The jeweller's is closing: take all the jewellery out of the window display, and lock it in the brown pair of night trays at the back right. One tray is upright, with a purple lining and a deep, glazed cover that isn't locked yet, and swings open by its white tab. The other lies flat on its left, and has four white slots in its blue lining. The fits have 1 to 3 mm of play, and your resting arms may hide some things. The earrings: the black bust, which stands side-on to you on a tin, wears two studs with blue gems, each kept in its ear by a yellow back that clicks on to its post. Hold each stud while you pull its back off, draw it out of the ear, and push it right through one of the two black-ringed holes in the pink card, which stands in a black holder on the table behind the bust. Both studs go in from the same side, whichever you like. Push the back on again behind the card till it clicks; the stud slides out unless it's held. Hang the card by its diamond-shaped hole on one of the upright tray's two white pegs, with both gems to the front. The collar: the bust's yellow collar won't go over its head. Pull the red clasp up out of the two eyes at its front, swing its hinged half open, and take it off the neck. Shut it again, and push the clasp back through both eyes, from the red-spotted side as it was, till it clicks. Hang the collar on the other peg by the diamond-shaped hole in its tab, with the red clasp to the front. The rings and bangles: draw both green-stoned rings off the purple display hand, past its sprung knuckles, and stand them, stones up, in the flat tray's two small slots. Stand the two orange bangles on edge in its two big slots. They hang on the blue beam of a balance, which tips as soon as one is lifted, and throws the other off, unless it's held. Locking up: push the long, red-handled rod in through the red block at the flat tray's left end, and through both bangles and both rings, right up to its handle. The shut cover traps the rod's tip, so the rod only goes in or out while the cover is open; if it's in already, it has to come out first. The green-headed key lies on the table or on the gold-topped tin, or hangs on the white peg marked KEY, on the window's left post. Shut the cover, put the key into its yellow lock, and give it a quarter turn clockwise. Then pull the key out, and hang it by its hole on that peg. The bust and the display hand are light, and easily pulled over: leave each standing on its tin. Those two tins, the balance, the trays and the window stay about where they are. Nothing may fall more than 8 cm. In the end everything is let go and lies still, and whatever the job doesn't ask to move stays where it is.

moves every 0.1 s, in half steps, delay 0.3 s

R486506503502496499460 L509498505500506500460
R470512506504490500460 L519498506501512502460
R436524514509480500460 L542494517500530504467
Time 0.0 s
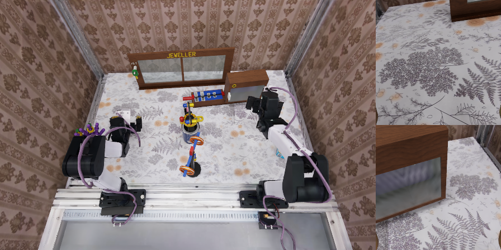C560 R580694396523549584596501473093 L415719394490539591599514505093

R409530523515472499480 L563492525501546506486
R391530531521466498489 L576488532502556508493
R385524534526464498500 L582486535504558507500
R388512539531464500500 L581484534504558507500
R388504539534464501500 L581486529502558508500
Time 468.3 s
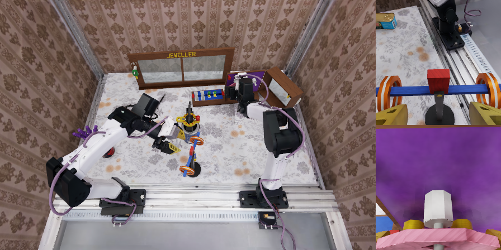C560 R554709429495547588600499506072 L489675331582550471467499405046

R501506497
R501504497
R502504499
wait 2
R502500499500498500514
R502502499500498500513
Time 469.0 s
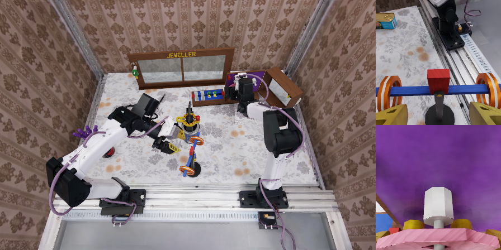C560 R554709429495549587600499506072 L489675331582550471467499405046

R502502499500498500512
hold
hold
hold
hold
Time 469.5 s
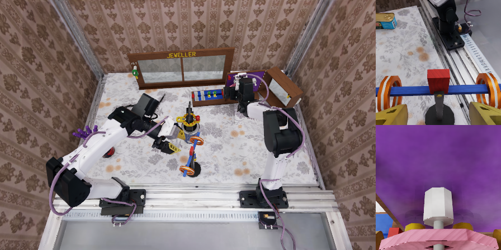C560 R554709429495549587600499507083 L489675331582550471467499405046

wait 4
R500500491
R499500485
R498498465
R498496450
R498488450
R498466461507500501500
R498460468510500502500
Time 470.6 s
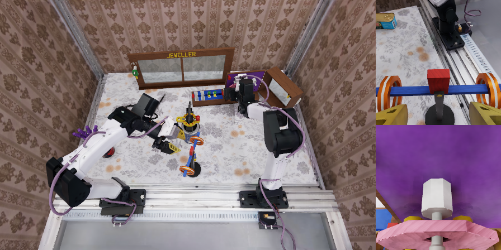C560 R555713426494552585600498508083 L489675331582550471467499405046

R497466466507500501500
R496474469507500501500
R495476471507500501500
R493478477505500502500
R493476477505500502500
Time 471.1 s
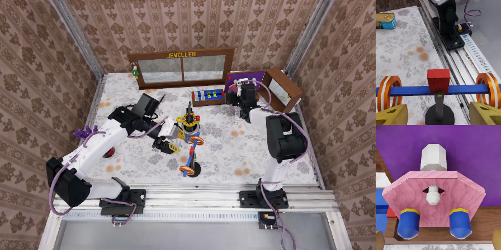C560 R556711421494551586600498507083 L489675331582550471467499405046

R492472475507500501500
R493476472505500502500
R492476479505500502500
R491478487505500502500
R491480487
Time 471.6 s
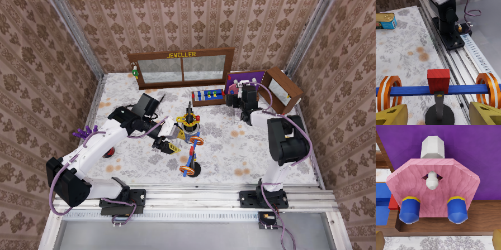C560 R556711417494551586600498508083 L489675331582550471467499405046

R491480487
R491480487
R491480487
R491480487
R493482490
R498490496
hold
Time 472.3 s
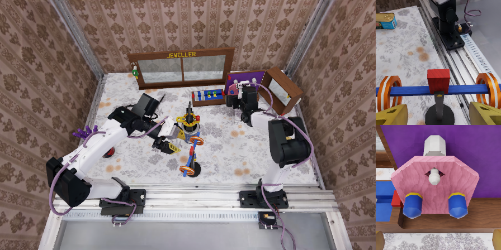C560 R555710416494551586600499508083 L489675331582550471467499405046

R504502500
R504502500
R504502500
R504504500
R504504498
R504502500
R503502501
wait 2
